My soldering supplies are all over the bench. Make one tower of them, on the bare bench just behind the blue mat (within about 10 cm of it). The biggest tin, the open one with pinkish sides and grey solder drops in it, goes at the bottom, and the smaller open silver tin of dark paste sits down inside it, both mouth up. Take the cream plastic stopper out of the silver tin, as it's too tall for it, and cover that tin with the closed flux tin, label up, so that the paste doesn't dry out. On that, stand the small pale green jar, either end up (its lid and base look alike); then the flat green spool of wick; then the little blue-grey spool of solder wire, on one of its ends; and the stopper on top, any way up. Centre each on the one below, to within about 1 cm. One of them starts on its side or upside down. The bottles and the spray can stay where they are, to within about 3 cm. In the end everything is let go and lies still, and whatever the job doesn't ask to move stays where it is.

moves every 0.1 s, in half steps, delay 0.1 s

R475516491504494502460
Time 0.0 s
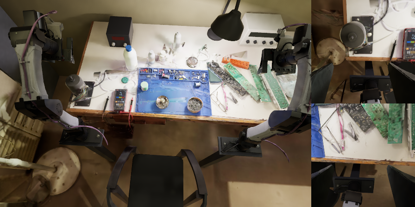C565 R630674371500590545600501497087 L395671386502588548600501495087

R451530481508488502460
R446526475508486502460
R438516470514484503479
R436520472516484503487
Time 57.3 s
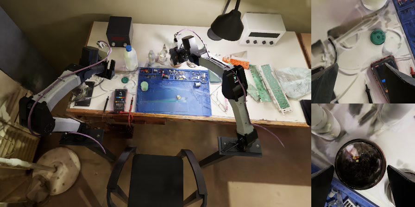C565 R536733440463565566587500549087 L439708398532568566591499458072

L545580519500510500500
L547610507496510502500
L546620499494510504500
L541612489496510504500
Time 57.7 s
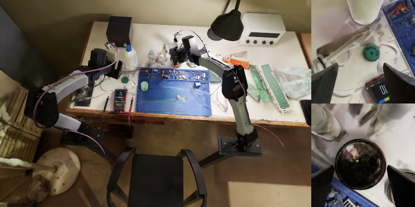C565 R536733440463565566587500549087 L448717404538563568588499452072

L531596484496508504500
L513572481494504504500
L499546484494500504500
L491528489496498504500
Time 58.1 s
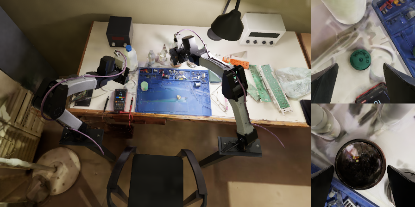C565 R536733440463565566587500549087 L455729403542562566585500447072

L491522489
L491524487496498504500
L489524487494498502500
L489524489494498502500
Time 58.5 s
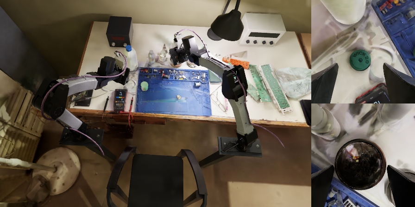C565 R536733440463565566587500549087 L455729404541562567585500447072

L489522489494498502500
L489522489494498502500
L489522489494498502500
L489522489494498502500
L489522489494498502500
L491520491
L494514492
L496508496
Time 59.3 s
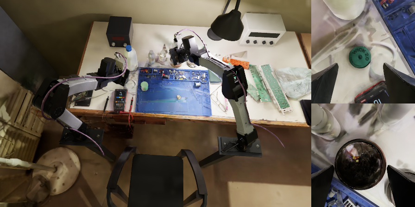C565 R536733440463565566587500549087 L454731402541564565585500447072

L498504498
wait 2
L498518506
L499530512500498500500
L497538512
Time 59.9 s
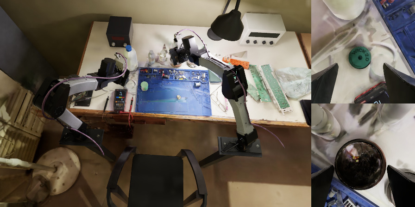C565 R536733440463565566587500549087 L455732403541563566585500447072

L492528508
L494520508
L495516510
L495520510
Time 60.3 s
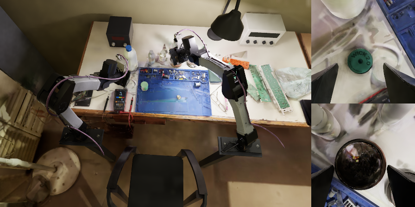C565 R536733440463565566587500549087 L455737404541564566585500447072

L494522508
L494520508
L494518508
L494516506
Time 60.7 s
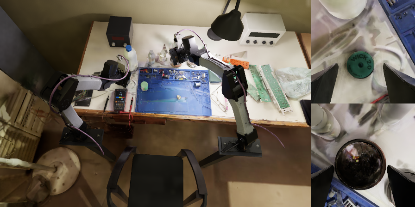C565 R536733440463566566587500549087 L456740405540564566585500448072

L492510504
L492504502
L492502504
L492502502
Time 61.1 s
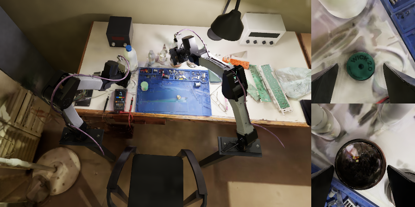C565 R536733440463566566587500549087 L455741406540564565585500448072

L494502502
L494502502
L494500504
L494500504
L494500504
L494500504
L494500504
L496500502
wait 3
L500504500
L500506500
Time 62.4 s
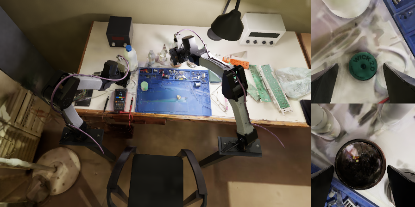C565 R536733440463566566587500549087 L455741406540564566586500449072

L498508498500500500464
L498506498500500500464
L500504498500500502479
L500502498498500502492
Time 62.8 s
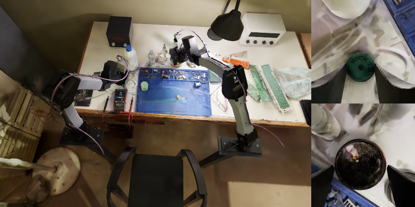C565 R536733440463566566587500549087 L455742406540563566586500449044

L500502498498500502492
L500502498500500500492
R502490498 L500472498
R504478496 L498442498
R504474496 L500432500
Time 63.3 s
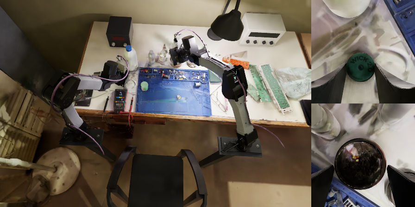C565 R537733439463566565587500549087 L454742405539565565586500449044

R502456496 L515404511508500496490
R502442496 L523382515512502493490
R502430496506500504500 L529366514514502493490
R502416498508500506500 L553376507515504491490
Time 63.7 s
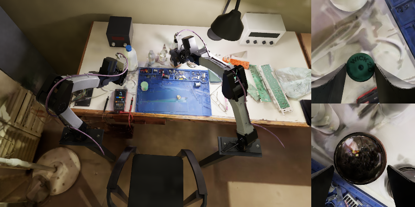C565 R537733437465569563587500549087 L453734403537570561586500449044

R502410496508500506500 L574394494515504491490
R504414496508500506500 L579416483512504493490
R510426495510500505500 L579434479508500494490
R518436493510500505500 L581440481509498491490
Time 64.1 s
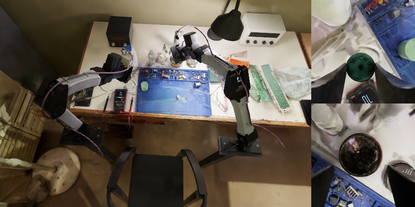C565 R538725437464568564587500549087 L463724400541568561582501443044

R525448490508500506500 L585452479508498492490
R534478492508500506500 L585472475504498494490
R538506494508500506500 L585484475
R540526492504500504500 L585490475502496496490
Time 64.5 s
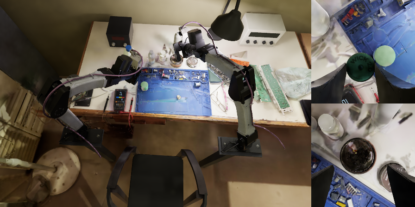C565 R540717437462562569587499549087 L476720395545566561580500440044

R539534490502498502500 L585492475504496496490
R537528490504496504500 L583496475504496496490
R538520492508496506500 L583498477504496494490
R540512492508496506500 L585498479506496492490
